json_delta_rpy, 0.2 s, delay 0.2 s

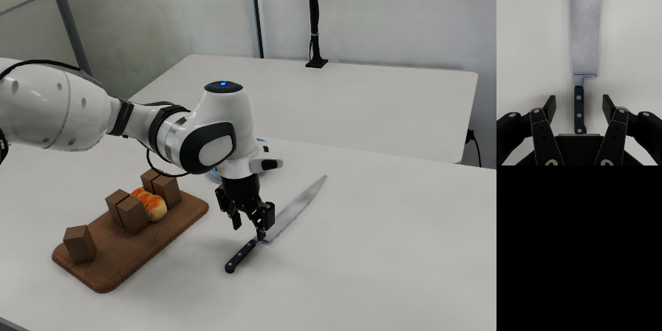R 592 -154 51, 1 0 -100, -14 -99 0, 65. Camera -18 -619 738, 67 49 -56, 51 -85 -12

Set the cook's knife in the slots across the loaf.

{"arm": {"position": {"x": -0.1, "y": 0.5, "z": -16.5}, "grip": 0.75}}
